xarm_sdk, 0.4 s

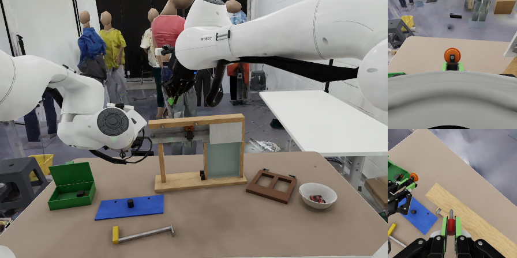R 569 48 358, 40 38 -83, 68 -73 -1, 14. L 555 238 196, 80 22 -56, 19 -98 -11, 22. Camera -268 -27 581, 93 1 -37, -1 -100 -4
right.set_servo_cartesian([568.9, 47.6, 357.6, -179.3, -33.5, 42.6])
right.set_gripper_position(136)
left.set_servo_cartesian([555.3, 238.3, 196.1, -168.8, -55.2, 1.5])
left.set_gripper_position(213)

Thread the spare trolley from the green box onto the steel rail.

right.set_servo_cartesian([568.9, 47.9, 357.7, -179.4, -33.5, 42.7])
right.set_gripper_position(0)
left.set_servo_cartesian([563.8, 213.1, 204.3, -170.5, -73.1, -0.4])
left.set_gripper_position(5)
